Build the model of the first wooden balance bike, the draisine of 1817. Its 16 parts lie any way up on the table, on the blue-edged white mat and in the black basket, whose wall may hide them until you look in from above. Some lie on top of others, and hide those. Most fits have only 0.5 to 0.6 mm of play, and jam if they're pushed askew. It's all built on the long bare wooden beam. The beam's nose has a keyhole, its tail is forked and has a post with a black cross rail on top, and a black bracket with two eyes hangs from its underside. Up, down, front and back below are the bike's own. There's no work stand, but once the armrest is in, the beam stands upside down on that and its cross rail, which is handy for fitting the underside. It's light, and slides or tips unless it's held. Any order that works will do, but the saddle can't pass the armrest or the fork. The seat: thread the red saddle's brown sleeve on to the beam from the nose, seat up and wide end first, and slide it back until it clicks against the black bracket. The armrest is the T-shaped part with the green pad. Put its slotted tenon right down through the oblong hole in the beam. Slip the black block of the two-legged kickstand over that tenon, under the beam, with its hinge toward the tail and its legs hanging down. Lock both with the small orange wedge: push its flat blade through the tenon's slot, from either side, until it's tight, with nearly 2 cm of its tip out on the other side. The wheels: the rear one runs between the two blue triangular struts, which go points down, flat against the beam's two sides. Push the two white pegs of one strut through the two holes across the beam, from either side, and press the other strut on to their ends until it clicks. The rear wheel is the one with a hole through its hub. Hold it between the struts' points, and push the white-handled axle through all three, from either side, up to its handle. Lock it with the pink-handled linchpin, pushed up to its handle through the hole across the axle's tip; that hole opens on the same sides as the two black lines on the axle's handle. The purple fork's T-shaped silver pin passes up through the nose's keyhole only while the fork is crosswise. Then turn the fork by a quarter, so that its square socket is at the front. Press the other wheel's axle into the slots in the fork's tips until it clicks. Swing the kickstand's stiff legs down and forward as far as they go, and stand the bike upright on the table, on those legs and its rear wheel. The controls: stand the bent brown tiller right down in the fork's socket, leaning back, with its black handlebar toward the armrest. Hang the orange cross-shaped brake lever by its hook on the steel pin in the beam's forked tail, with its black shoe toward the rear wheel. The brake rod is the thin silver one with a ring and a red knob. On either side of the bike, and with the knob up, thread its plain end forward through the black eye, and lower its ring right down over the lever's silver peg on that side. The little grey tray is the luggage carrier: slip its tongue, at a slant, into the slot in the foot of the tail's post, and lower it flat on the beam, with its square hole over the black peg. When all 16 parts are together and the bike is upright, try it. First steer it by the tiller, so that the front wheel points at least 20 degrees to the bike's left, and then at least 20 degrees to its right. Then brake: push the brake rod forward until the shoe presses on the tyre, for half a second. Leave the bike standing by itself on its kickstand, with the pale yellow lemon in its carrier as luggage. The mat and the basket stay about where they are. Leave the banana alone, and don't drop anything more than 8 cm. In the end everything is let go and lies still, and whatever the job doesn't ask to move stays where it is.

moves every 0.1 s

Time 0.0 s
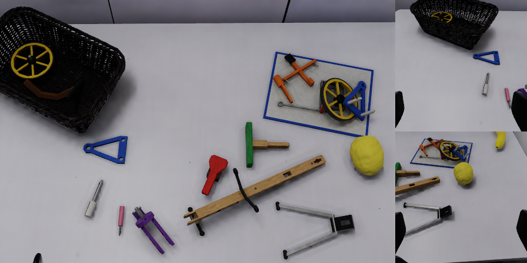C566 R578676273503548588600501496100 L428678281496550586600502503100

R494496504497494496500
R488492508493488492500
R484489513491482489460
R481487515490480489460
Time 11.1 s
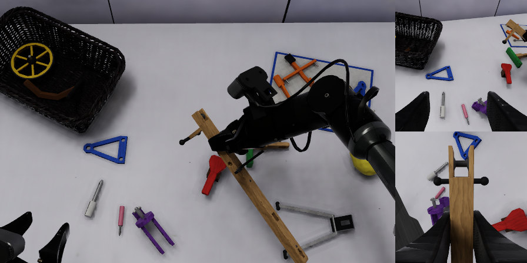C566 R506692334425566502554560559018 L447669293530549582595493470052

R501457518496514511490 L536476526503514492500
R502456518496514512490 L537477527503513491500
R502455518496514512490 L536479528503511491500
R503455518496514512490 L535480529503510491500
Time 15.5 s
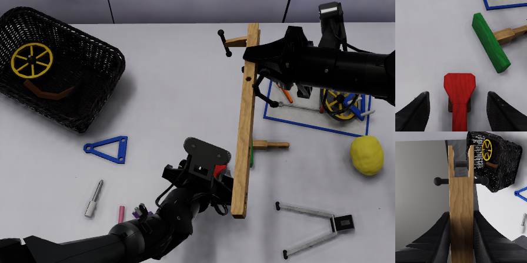C566 R517657352411531534529595487018 L506721330526572564593500462052

hold
hold
hold
L502506507
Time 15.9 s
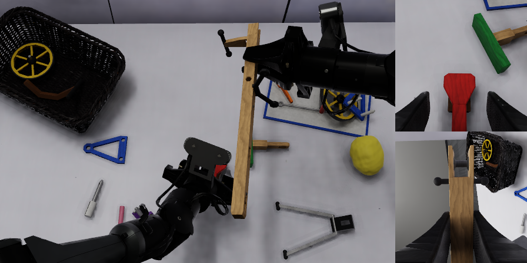C566 R517657352411531534529595487018 L506722331526572564593500463052

L504510511
L505512514
L504511513
L503509511
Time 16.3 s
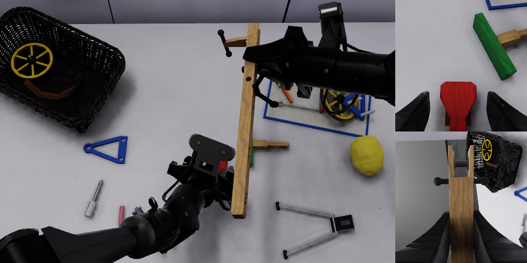C566 R517657352411531534529595487018 L508725334525572565593501463052

L503507508
L504507507
L504505505
L503506504
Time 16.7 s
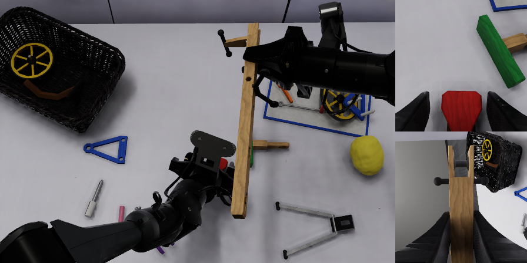C566 R517657352411531534529595487018 L508728337525572565593501464052

L503506504
L503506504
L503504502499500499460
L502502501499500499460
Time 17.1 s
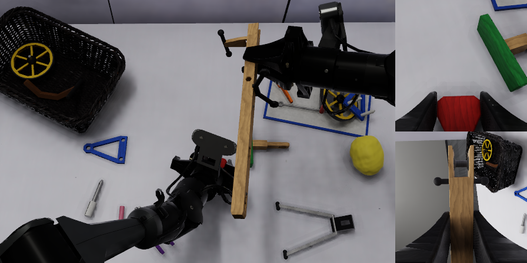C566 R517657352411531534529595487018 L509729338525572565593501464037

L501501500499500499462
L500501500499500499465
L500501499499500499465
L500500499499500499465
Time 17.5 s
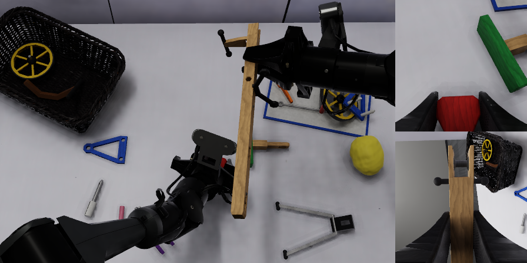C566 R517657352411531534529595487018 L509729338525572565593501464036

hold
hold
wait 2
L501489499
R501501500 L500478499
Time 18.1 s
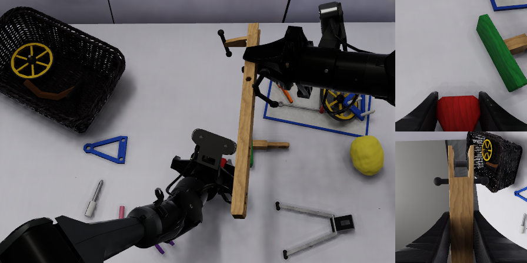C566 R517657352411531534529595487018 L509728338525572564593500464036

L503466494501498497490
L507458489502496494490
L508464489502495493490
L508467482502494491490
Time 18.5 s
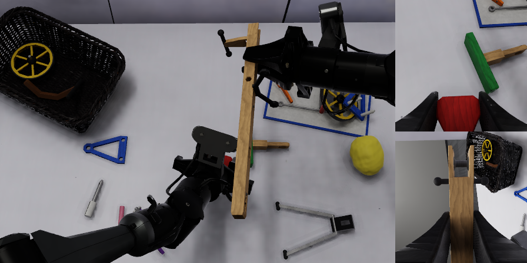C566 R517657352411531534529595488018 L512717334528570565594494466036

L508470477502491488490
L507474477502491488490
L506474475501490485490
L505472474501490484490
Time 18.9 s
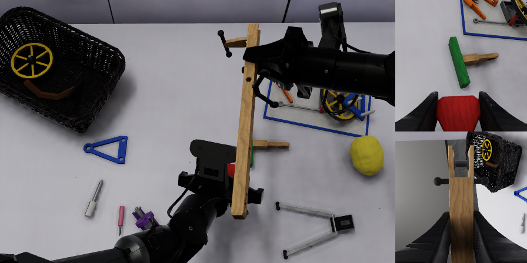C566 R517657352411531534529595488018 L515709326533566568594479475036

L503476479502492487490
L503474477502492485490
L502472475502492483490
L501477481501493487490
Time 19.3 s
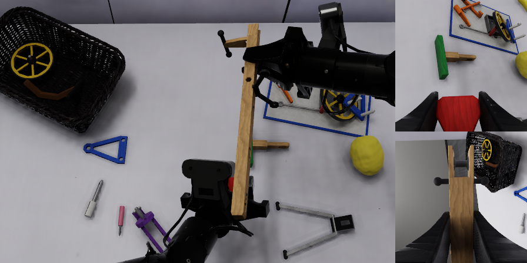C566 R517657352411531534529595487018 L517701318539560570591462482036

L501474480501494485490
L500472477501493483490
L498469471499492478490
L498468471499493477490
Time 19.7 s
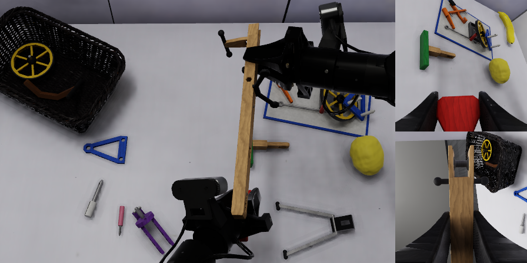C566 R517657352411531534529595487018 L519693309546553571582444489036

L496469472499494477490
L496469473498494477490
L494470475498494476490
L493470476497495476490
